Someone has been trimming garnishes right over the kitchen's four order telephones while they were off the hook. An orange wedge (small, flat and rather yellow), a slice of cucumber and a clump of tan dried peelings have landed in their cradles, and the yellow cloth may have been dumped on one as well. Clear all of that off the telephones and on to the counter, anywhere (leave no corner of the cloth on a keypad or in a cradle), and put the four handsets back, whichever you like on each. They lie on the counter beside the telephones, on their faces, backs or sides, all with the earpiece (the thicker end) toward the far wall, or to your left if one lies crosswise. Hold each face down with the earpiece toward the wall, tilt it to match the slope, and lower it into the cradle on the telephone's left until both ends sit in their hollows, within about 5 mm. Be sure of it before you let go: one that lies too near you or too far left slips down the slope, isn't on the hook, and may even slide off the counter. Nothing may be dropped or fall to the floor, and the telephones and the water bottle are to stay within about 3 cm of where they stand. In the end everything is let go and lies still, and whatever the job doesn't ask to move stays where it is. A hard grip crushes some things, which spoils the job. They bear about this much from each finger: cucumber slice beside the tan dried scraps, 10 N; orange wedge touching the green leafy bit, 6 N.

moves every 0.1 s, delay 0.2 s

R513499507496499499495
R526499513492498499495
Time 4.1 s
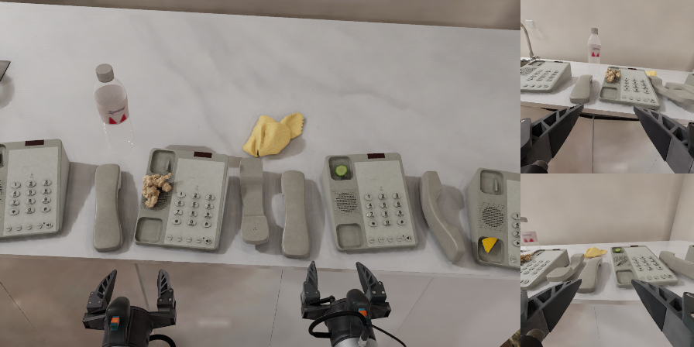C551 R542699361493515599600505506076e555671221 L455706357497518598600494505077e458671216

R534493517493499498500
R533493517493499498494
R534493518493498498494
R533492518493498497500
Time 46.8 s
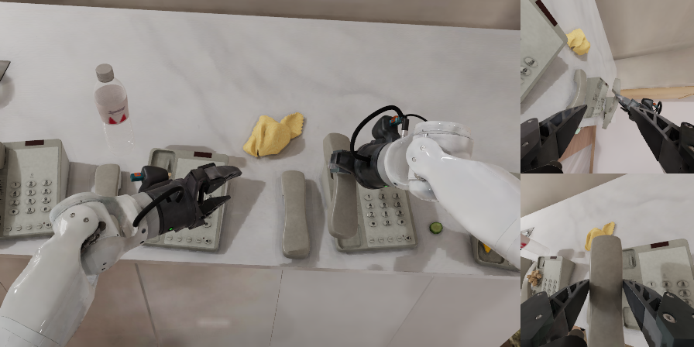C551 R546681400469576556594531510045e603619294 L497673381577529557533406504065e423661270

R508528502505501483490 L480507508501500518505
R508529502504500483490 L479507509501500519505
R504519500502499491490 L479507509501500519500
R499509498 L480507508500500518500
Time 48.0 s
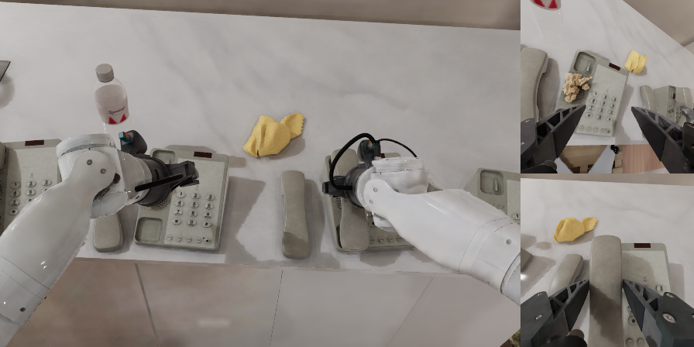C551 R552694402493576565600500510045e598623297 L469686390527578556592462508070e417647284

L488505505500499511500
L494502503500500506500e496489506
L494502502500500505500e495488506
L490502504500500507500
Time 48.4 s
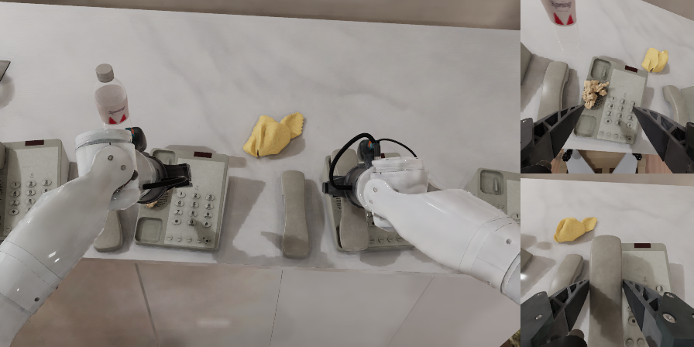C551 R552694402493576565600500510045e598623297 L464688392512582555598480508074e419645288

L492503503500500506500
L494502503500500506500
L494503503500500506500
L494503503500500505500e499491506
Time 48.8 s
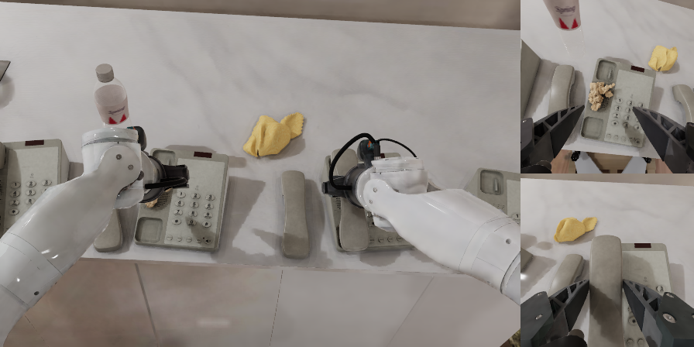C551 R552694402493576565600501510045e598623297 L460689393505583555599488509074e418642290

L495502502500500504500e497490505
L496500502
hold
hold
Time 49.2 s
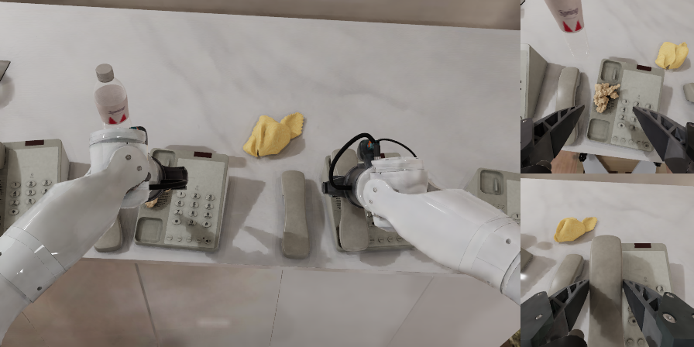C551 R552694403493576565600501510045e598623297 L459690394500584555600495508074e418640291

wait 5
R500505504499502500490 L499512508
R500510509499504500490 L499524517499499500500
R499509507 L499522512
R499511505499502500490 L499518511
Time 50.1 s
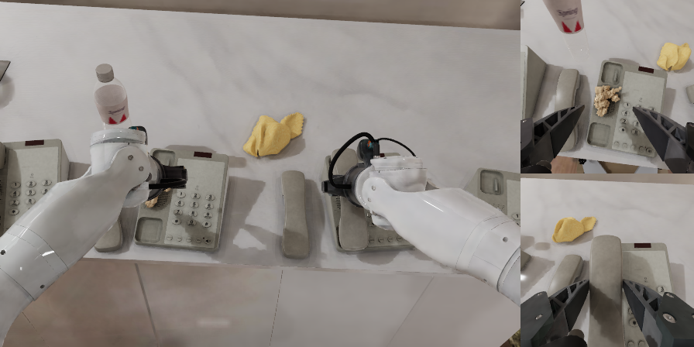C551 R552695404494576565600501508045e597623298 L458694396500583555600495508074e419639292

R500512507498502500490 L500520513
R500512504 L501518510
R500510500 L500513507
R500508497 L500505504500500500460
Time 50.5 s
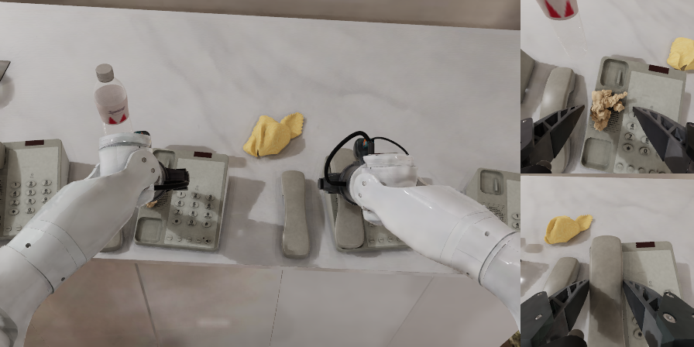C551 R552698407496577564600501505046e593625301 L458702401499584554599495509074e424640295

R500508496 L501502501500500500460
R500508496 L501500500500500500460
R501508495 L501500500500500500460
R501508495 L501500500500500500460
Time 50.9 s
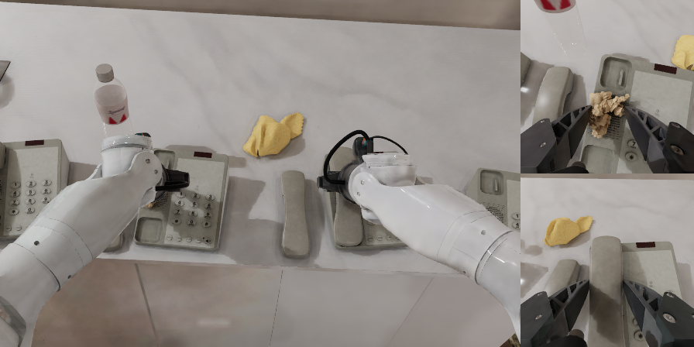C551 R551699408496576565600501504046e592625301 L457704403499584554599495509047e426639296

R501508495 L501500500500500500460
R501508495499500499520
R501508495499500499520
R500507495498500499516
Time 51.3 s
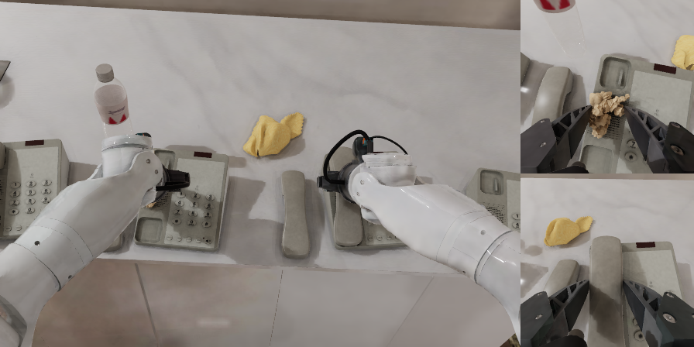C551 R551699408496576565600501504047e592625301 L458704403499584554599495509047e426639296

hold
R499498501
R500498501
R500498501
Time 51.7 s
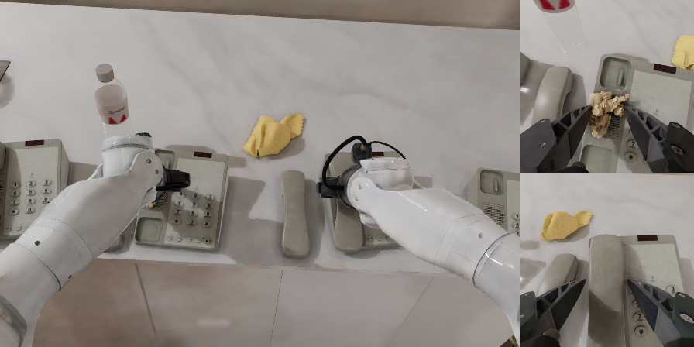C551 R551701406497578563600500505064e592626301 L458704403499584554599495509047e426639296

hold
hold
R500485494 L501488496
R500470488 L502477492
R504464484 L509476491
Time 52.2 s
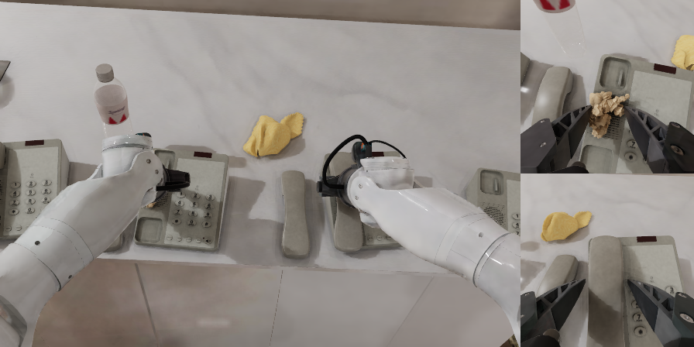C551 R551700406497578563600500504064e593625300 L458704402499584554599495510047e426639296

R508467482500501501500 L515483490e495496500
R509470481 L518487489e497496501
R520484484498505502494e517499483 L509491495
R531498486496508504494e514503484 L504497499
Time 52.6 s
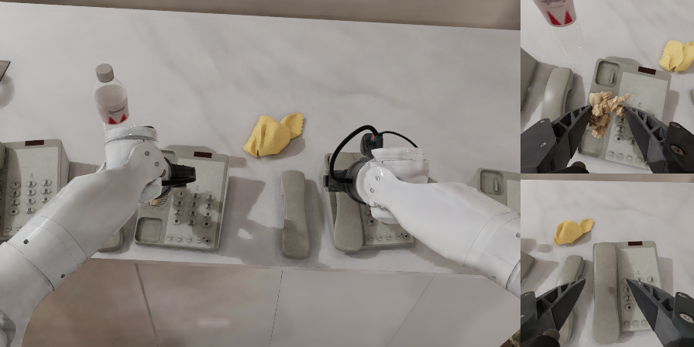C551 R553687399497578563600501503064e600621296 L462696399499584554599495510047e424639295

R537508485494510504500
R525506490496506502500
R524505492497506502495
R530509489495508503495
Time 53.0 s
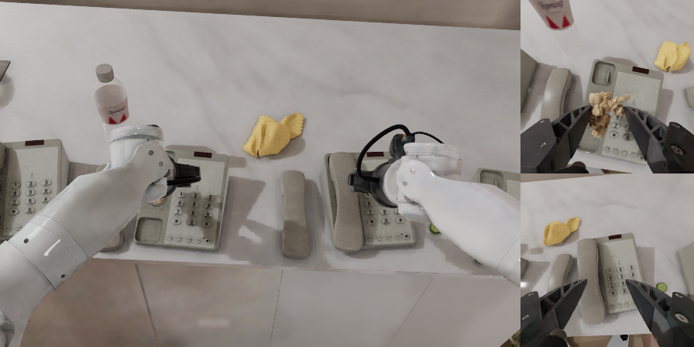C551 R564685394500581559600506493059e606620291 L463694398499584554599495510047e423638296

R538510488495510503500
R527507492497507502500 Le497494502
R527507492496507502495 Le497494502
R531508489495508503495
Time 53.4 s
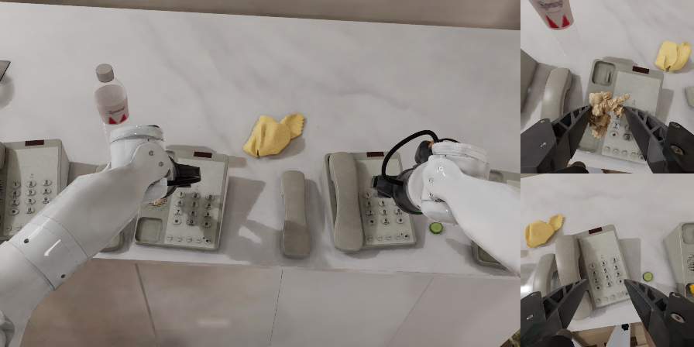C551 R574688391502584554598509482054e609619287 L463694398499584554599495510046e423638296

R539509488495510503500
R527507491496507502500
R526507491496506502494
R530508489495508503494e504504492
